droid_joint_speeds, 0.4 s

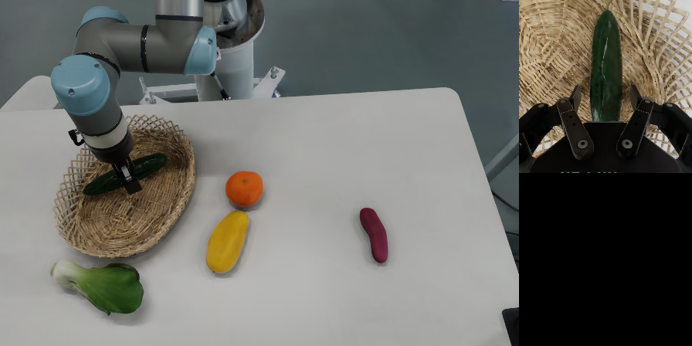R joints 111 -105 -119 -46 90 60, 509 51 40, 0 0 -100, -62 -78 0, 68. Camera 789 446 869, -42 -17 -89, -40 92 2

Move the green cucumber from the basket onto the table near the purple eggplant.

[0.00, 0.00, 0.00, 0.01, 0.00, 0.00, 0.26]
